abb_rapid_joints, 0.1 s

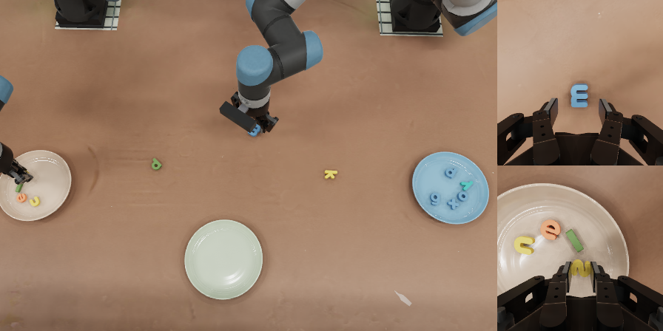R joints -200 -62 111 -139 -90 23, 572 -587 37, 1 0 -100, -68 -73 -1, 23. L joints -242 -59 98 -129 -90 -27, 415 37 58, 0 1 -100, -57 -82 -1, 50. Camera 876 51 1055, -32 -3 -95, -3 100 -2
T_ROB_R: MoveAbsJ [-199.7,-62.5,110.8,-138.8,-89.9,23.1], vmax, fine, tool0;
T_ROB_R: g_MoveTo 23.0;
T_ROB_L: MoveAbsJ [-241.8,-58.6,97.6,-129.0,-89.6,-27.3], vmax, fine, tool0;
T_ROB_L: g_MoveTo 50.1;

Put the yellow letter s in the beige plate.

T_ROB_R: MoveAbsJ [-199.7,-62.1,110.9,-138.7,-90.1,23.1], vmax, fine, tool0;
T_ROB_R: g_MoveTo 35.2;
T_ROB_L: g_MoveTo 50.3;
